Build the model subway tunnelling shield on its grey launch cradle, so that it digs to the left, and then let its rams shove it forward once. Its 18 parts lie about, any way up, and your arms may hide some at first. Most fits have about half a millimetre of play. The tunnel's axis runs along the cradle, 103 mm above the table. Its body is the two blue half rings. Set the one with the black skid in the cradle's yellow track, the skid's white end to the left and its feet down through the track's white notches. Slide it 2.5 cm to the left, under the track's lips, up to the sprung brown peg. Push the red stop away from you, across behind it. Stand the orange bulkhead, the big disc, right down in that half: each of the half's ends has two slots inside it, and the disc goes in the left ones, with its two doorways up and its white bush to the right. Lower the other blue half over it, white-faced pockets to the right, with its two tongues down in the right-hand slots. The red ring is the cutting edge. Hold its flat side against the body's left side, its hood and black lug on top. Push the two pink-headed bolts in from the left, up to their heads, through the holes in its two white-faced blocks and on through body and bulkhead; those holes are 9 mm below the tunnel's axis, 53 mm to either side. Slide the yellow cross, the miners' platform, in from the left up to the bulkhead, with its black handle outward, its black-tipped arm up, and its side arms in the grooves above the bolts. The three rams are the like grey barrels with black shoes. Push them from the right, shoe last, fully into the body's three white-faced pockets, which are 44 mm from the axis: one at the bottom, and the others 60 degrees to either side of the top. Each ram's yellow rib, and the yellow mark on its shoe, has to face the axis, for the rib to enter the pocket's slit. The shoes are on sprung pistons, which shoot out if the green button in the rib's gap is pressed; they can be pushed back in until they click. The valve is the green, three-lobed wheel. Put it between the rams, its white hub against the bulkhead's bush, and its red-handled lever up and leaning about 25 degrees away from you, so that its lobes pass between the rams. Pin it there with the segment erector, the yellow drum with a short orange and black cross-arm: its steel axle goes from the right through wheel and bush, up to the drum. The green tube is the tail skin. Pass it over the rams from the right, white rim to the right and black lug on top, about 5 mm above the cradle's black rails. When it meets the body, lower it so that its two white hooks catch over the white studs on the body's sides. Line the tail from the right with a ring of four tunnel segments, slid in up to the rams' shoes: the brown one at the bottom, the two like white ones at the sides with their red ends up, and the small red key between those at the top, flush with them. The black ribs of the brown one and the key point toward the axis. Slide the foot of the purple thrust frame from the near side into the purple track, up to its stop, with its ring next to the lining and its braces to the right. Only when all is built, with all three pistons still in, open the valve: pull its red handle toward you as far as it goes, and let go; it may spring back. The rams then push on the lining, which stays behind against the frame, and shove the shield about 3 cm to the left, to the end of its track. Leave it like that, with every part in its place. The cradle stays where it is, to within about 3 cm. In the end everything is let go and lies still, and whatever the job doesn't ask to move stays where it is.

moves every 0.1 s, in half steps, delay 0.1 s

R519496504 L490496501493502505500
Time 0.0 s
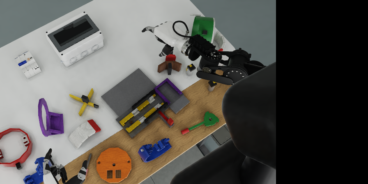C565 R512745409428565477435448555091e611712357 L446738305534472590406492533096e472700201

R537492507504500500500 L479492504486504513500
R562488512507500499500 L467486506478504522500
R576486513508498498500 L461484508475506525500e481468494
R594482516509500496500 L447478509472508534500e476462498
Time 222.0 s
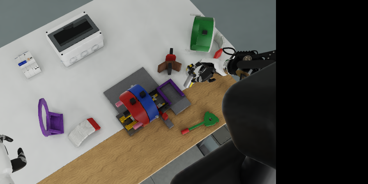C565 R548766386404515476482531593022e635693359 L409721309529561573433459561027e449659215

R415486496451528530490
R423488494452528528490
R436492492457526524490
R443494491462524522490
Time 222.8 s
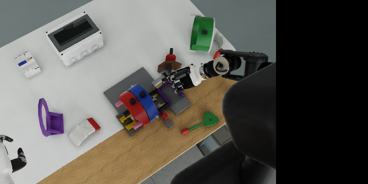C565 R521762384403477513491575566022e621706358 L409721309529561573433459561027e449659215

R471496486
R489496496
R498498503
R498498503
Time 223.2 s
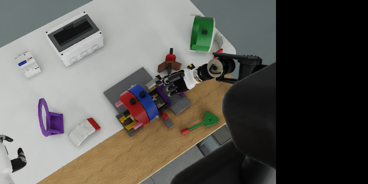C565 R517762381404476515491577564022e618708358 L409721309529561573433459561027e449659215

R498496503
R499496502
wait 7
R491500495499502502490
R481498489497504505490
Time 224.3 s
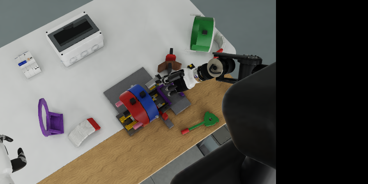C565 R516762382404476516491576564022e618709358 L409721309529561573433459561027e449659215

R476498482496504507490
R477500480496504507490
R482500483
R486500488
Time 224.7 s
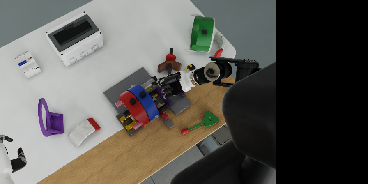C565 R513761379406472519490577563022e616711357 L409721309529561573433459561027e449659215

R489500491
R489500491
R489500491
R489498491
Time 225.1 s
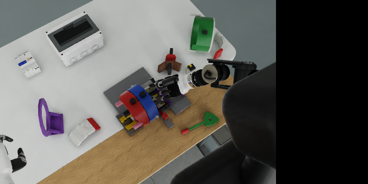C565 R511762378406472520490577563022e615712356 L409721309529561573433459561027e449659215

R490498490
R491498491
R491498491
R493498492
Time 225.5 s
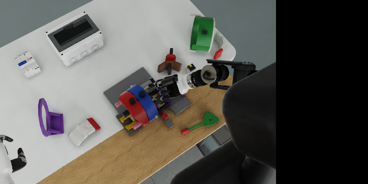C565 R510762378406473520491577563022e615712356 L409721309529561573433459561027e449659215

R493498492
R495498493
R495498493
R497498494
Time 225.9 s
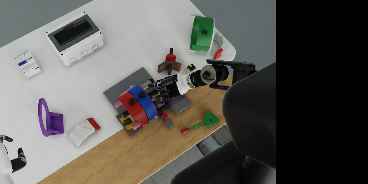C565 R510762378406472520491577563022e614712356 L409721309529561573433459561027e449659215

R497498494
R497498496
R497498496
hold
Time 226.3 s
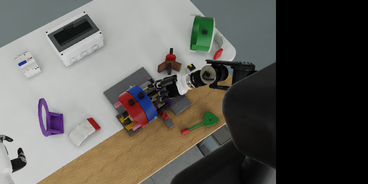C565 R510761377406472519490577563022e614712356 L409721309529561573433459561027e449659215

hold
hold
hold
hold
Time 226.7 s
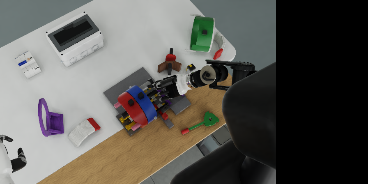C565 R509761377406472519490577563022e614712356 L409721309529561573433459561027e449659215

hold
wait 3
R506502506
R513502510
R517502514
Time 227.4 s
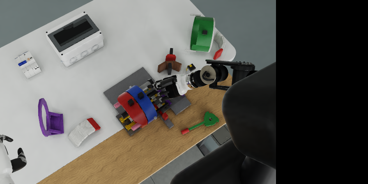C565 R509761376406472518489577562022e614712356 L409721309529561573433459561027e449659215

R521504521
R515504515
R509504512
R507504508
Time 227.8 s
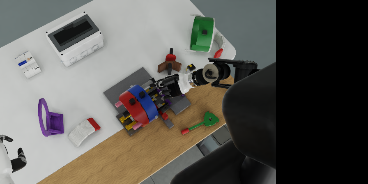C565 R511761378406472518489577562021e616711356 L409721309529561573433459561027e449659215

R506504510
R506504510
R506502510
R505502507
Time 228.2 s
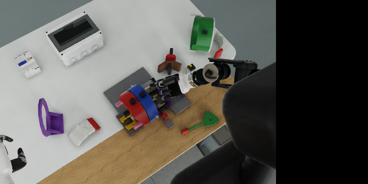C565 R511761378406472518489577562021e616711356 L409721309529561573433459561027e449659215

R503502504
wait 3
R502498501
R503496499
R497496496
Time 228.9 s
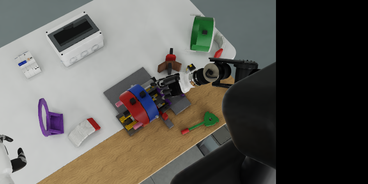C565 R512761379406472519490577563021e616711356 L409721309529561573433459561027e449659215

R492498493
R489498491
R487498490
R487498490
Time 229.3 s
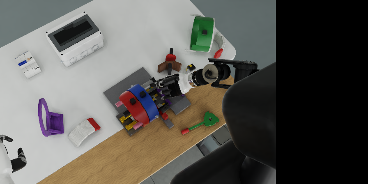C565 R511761378406472520490577563021e616712356 L409721309529561573433459561027e449659215

R490498490
R493498492
R493498492
R493498492
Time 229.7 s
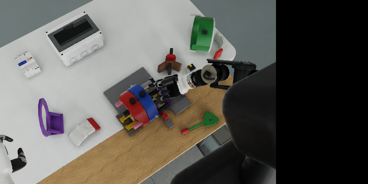C565 R510761378406472520491577563021e615712356 L409721309529561573433459561027e449659215

R493498492
R495498493
R495498493
R495498493
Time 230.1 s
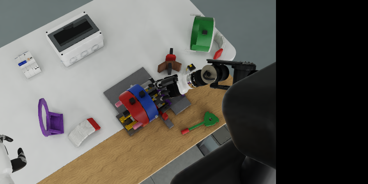C565 R510761377406472520491577563021e615712356 L409721309529561573433459561027e449659215

R495498493
R495498493
hold
hold
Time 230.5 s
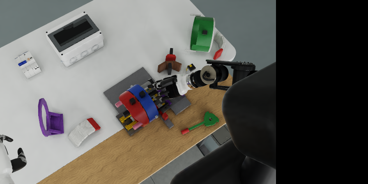C565 R509761376406472519490577563021e615712356 L409721309529561573433459561027e449659215

hold
hold
hold
R498498499499500497509
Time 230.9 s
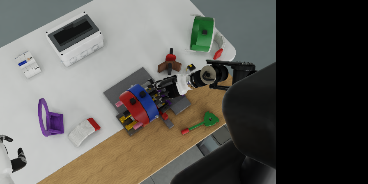C565 R509761376406472519490577563021e614712356 L409721309529561573433459561027e449659215

R497496496496500495500
R496498495495500497500
R496500495495500497500
R493502496500500500500
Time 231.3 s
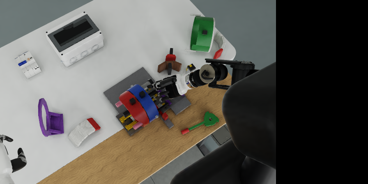C565 R509761376405475520492579561021e614712357 L409721309529561573433459561027e449659215

R490502494506498506500
R489500491509498508500
R493500496509500508500
R496498495503500504500
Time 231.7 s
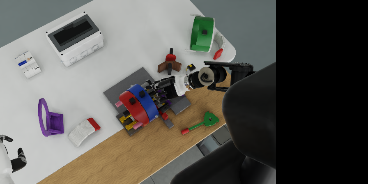C565 R508761375406471518489576564021e613712356 L409721309529561573433459561027e449659215

R495498493498500499500
R493500492496500495500
R492500489493500496500
R491500491493500496500
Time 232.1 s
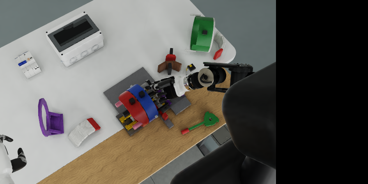C565 R507761375406472519490576564021e613713356 L409721309529561573433459561028e449659215

R492502493493500496500
R492500493498498499500
R494500494503498504500
R496500495
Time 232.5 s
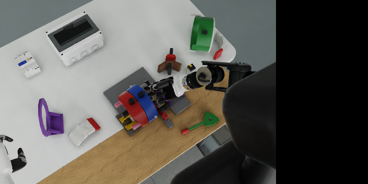C565 R506761374406473519490578562021e612712356 L409721309529561573433459561028e449659215

Re500494504
Re499492506
hold
hold
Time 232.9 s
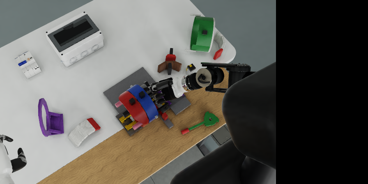C565 R506761374406472518489577563021e612712357 L409721309529561573433459561028e449659215

hold
hold
hold
hold
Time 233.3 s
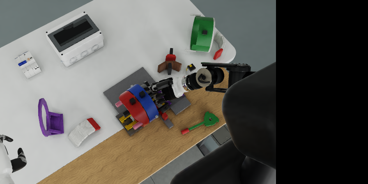C565 R506761374406472518489577563021e612712357 L409721309529561573433459561028e449659215

hold
R500500500500500500520
R500500500500500500520
R500500500500500500511
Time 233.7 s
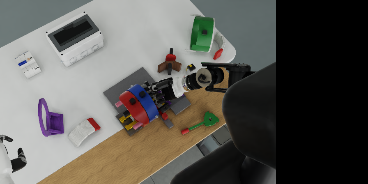C565 R506761374406472518489577563027e612712357 L409721309529561573433459561028e449659215

hold
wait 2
R515510490500500500505
R529520477500500500505
R551520471505498496505
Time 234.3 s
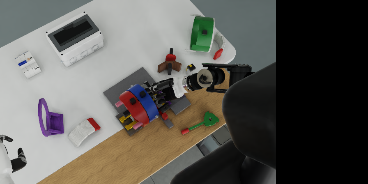C565 R507761373406471518489577563033e614712356 L409721309529561573433459561028e449659215

R561510472508494493500
R571472503522486485500
R575436530534480476500
R575432554545480468500
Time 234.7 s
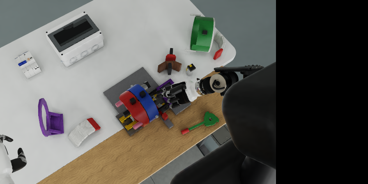C565 R519759370403478508490571570034e623707357 L409721309529561573433459561028e449659215

R577450559548480463500
R566486558545476461500
R551512556545474461500
R544528557542470462500
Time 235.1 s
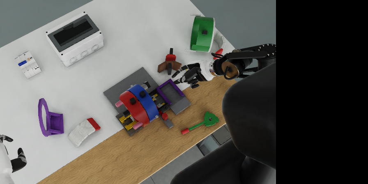C565 R533754380401505488492547588034e628690364 L409721309529561573433459561028e449659215

R540528559541468463500e470454520
R548524566541468463500e474450518
R554514567542466466500
R554514560537466466500
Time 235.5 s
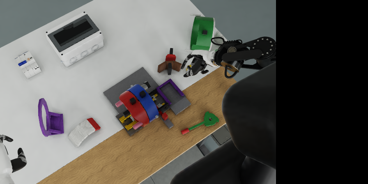C565 R543760391411537472479523595034e623681367 L409721309529561573433459561028e449659215

R552518550535468467500
R540516539528470470500
R533516532525472473500e472474509
R522518531523474476500e465476510
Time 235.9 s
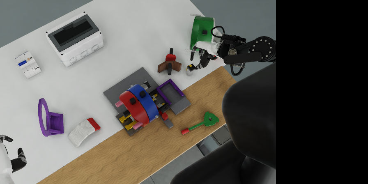C565 R553764401430562465461508592034e621677368 L409721309529561573433459561028e449659215

R513516530522476478500
R502526517513484485500
R496536507509490489500
R496526500503494495500
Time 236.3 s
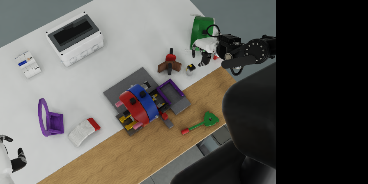C565 R556769406445575465449503586034e615675369 L409721309529561573433459561028e449659215

R497512496
hold
hold
hold
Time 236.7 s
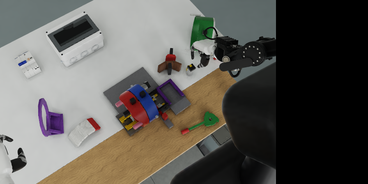C565 R556771406446576464447503585034e613677370 L409721309529561573433459561028e449659215

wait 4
R495512497
R490524494
R489532491
R489532491
R491526492
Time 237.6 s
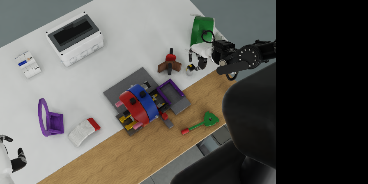C565 R554776405446576464447503585034e611680370 L409721309529561573433459561028e449659215

R492520493e477506501
R497512498e483498502
hold
hold
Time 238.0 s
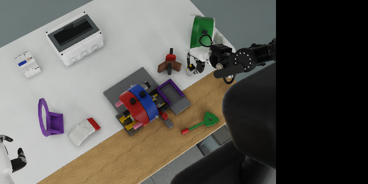C565 R553779404446576464447503585034e608682370 L409721309529561573433459561028e449659215

hold
R499498502500500500463
R500498500500500500463
R500500500500500500480
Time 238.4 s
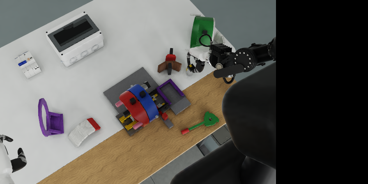C565 R553779404446576464447503585024e608682370 L409721309529561573433459561028e449659215

R500500500500500500480
R502500501500500500480
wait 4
R500480500
R500458500
R495442493492502509490
R491440483483504518490
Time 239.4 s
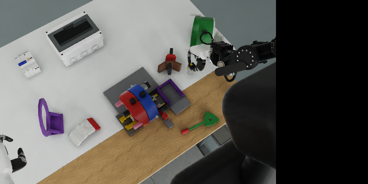C565 R553774403446575463447504585024e610679370 L409721309529561573433459561028e449659215

R485456478473508528490
R481472473463512537490e545496493
R484486468457514540490
R485488466457516540490
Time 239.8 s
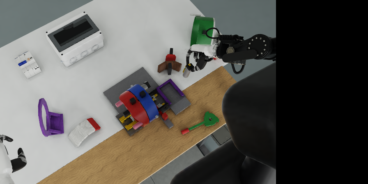C565 R549766397429551452450512586023e618676369 L409721309529561573433459561028e449659215

R481490457453518538490
R478494449450516536490
R475494447451516539490
R475494447452518540490
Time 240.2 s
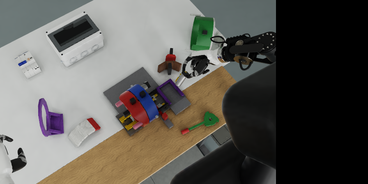C565 R544763388414511450454529584023e624680367 L409721309529561573433459561028e449659215

R477498448454516536490
R478500449455514535490
R479500456459514532490
R481500460463514530490
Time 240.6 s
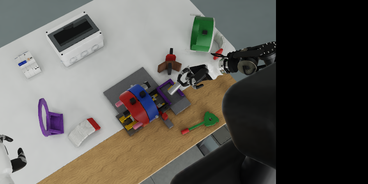C565 R539761378411472463454543578023e626689365 L409721309529561573433459561028e449659215

R478500462469512526490
R473500462473510524490e496550482
R467500465481506517490e493542484
R465502469488502509490
